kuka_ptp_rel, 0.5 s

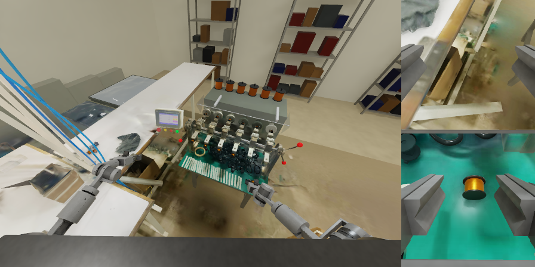R joints 107 -91 -100 -49 -41 40 80, 589 -392 51, 65 -27 -71, -38 -93 0, 47. L joints 79 95 -97 -81 11 45 -18, 688 480 236, 73 1 -69, 0 -100 0, 74. Torso joints 205. Base. Camera 106 0 1036, 71 1 -70, 1 -100 0

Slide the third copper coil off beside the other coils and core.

R: PTP_REL {A1 5.82, A2 -7.47, A3 1.18, A4 -10.74, A5 0.00, A6 15.91, A7 -11.51}
R: GRIP(48.4)
SET_base({forward 0.0, left 0.0, turn_left -0.05})
